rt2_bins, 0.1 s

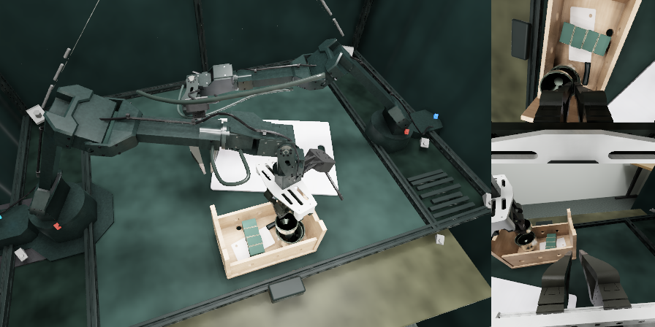R -59 106 154, -94 11 -32, 11 99 0, 13. L -196 -20 114, -14 -3 -99, 97 22 -14, 3. Camera -461 150 705, 56 -19 -81, -31 -95 1

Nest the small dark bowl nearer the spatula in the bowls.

0 128 128 128 128 128 128 197 128 126 127 128 128 128 255
